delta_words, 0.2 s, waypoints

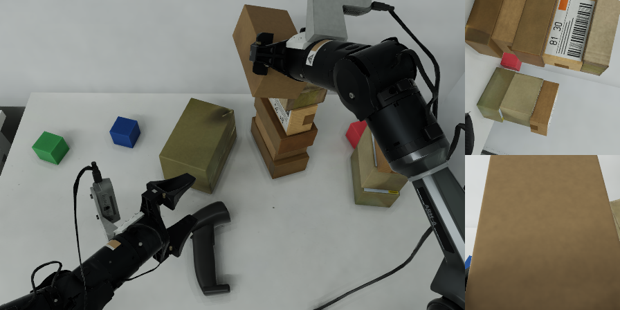R 82 400 449, -32 58 75, 94 26 19, 79. L -59 564 279, 62 24 75, -1 -95 30, 93. Camera 779, 2 83 55, 100 -3 0

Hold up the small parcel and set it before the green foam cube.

R left 27 up 6 near 16 cw 3 tipleft 8 close 41 L left 20 up 38 away 8 tipaway 5 ccw 6 tipright 10 open 1
